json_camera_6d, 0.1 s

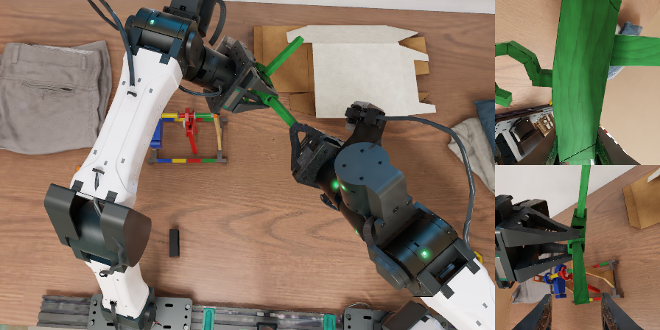R 83 -46 632, -40 -61 68, 74 22 63, 32. L 32 -113 700, 77 25 59, 57 -68 -46, 21. Camera 921, 0 -30 -96
{"right": {"position": [0.083, -0.046, 0.632], "rotation": [0.537, -0.759, -0.367, 0.743, 0.220, 0.632], "gripper": 0.032}, "left": {"position": [0.032, -0.113, 0.700], "rotation": [-0.284, -0.686, 0.670, 0.571, -0.682, -0.457], "gripper": 0.021}}

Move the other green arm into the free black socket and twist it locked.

{"right": {"position": [0.078, -0.053, 0.644], "rotation": [0.525, -0.774, -0.354, 0.743, 0.214, 0.634], "gripper": 0.032}, "left": {"position": [0.032, -0.113, 0.700], "rotation": [-0.283, -0.687, 0.669, 0.571, -0.681, -0.458], "gripper": 0.007}}
